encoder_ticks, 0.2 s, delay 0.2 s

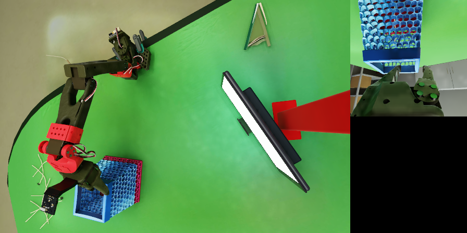R joints 28 21 -37 62 90, 298 -150 163, 60 -32 -73, 49 87 2, 37. Camera 275 195 557, -15 -25 -96, 35 89 -29
2364,2292,1624,2757,3076,37

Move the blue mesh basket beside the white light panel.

2357,2312,1607,2738,3079,38
